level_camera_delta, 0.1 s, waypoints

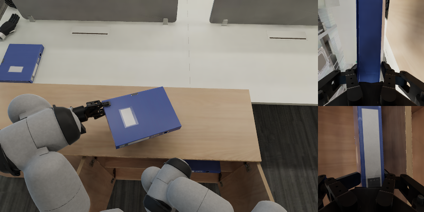R 115 1412 310, 26 36 90, -4 93 -36, 36. L -241 933 482, 95 0 32, 0 100 0, 40. Camera 1504, 0 89 46, 100 0 0

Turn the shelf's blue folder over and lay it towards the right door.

R501499501499501500464 L500500499499500499460
